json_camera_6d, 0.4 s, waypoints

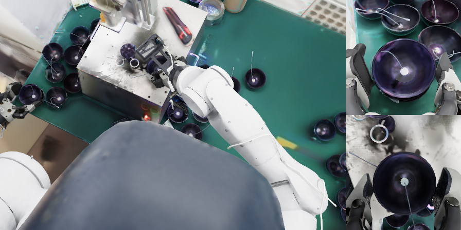R -41 -143 794, -49 -37 79, 72 -68 13, 80. L -502 -75 949, 63 -64 43, 75 65 -13, 82. Camera 978, 0 -19 -98
{"right": {"position": [-0.041, -0.143, 0.794], "rotation": [-0.490, -0.630, -0.603, 0.718, -0.684, 0.131], "gripper": 0.080}, "left": {"position": [-0.502, -0.075, 0.949], "rotation": [0.200, -0.406, -0.892, 0.751, 0.648, -0.126], "gripper": 0.082}}

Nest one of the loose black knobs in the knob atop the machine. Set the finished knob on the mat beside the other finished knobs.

{"right": {"position": [-0.041, -0.141, 0.806], "rotation": [-0.487, -0.634, -0.601, 0.721, -0.680, 0.133], "gripper": 0.039}, "left": {"position": [-0.502, -0.073, 0.961], "rotation": [0.199, -0.406, -0.892, 0.753, 0.646, -0.126], "gripper": 0.042}}
